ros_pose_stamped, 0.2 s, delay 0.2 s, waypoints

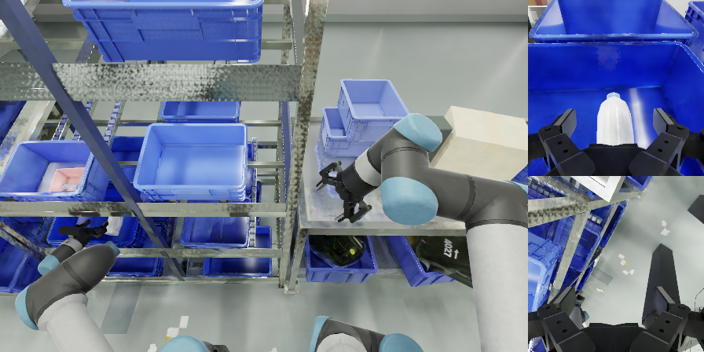R 326 -105 387, 13 37 -92, -84 -46 -30, 85. L 598 861 -148, 93 -10 -35, -10 -99 2, 85. Camera -74 65 946, 66 0 -75, 0 -100 0
right_pose: {position: {x: 0.3260, y: -0.1052, z: 0.3869}, orientation: {x: -0.852, y: 0.484, z: 0.037, w: 0.195}}
right_gripper: {position: 0.0848}
left_pose: {position: {x: 0.5979, y: 0.8605, z: -0.1480}, orientation: {x: 0.821, y: -0.036, z: 0.569, w: 0.037}}
left_gripper: {position: 0.0847}

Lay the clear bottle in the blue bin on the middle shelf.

right_pose: {position: {x: 0.3254, y: -0.1049, z: 0.3873}, orientation: {x: -0.852, y: 0.484, z: 0.039, w: 0.195}}
right_gripper: {position: 0.0850}
left_pose: {position: {x: 0.5772, y: 0.8607, z: -0.1286}, orientation: {x: 0.815, y: -0.036, z: 0.578, w: 0.032}}
left_gripper: {position: 0.0848}
